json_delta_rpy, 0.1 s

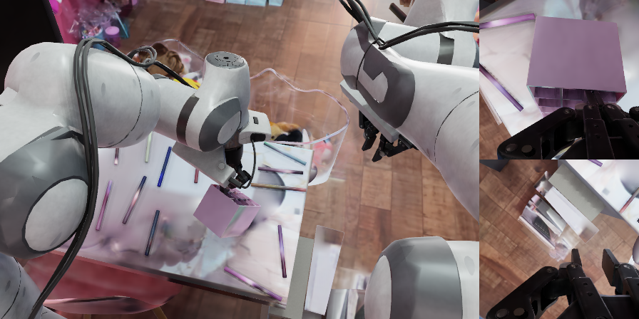R 506 -192 301, -5 8 -100, 74 67 2, 28. L 448 101 148, -11 1 -99, 44 90 -4, 2. Camera -89 -66 969, 60 15 -79, 24 -97 0

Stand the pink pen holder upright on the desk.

{"right": {"position": {"x": 8.9, "y": 6.3, "z": -7.9}, "rotation": {"roll": 1.5, "pitch": 0.9, "yaw": -2.1}}, "left": {"position": {"x": -0.8, "y": 0.9, "z": -0.4}, "rotation": {"roll": -0.9, "pitch": -1.2, "yaw": -2.1}, "grip": 0.00}}
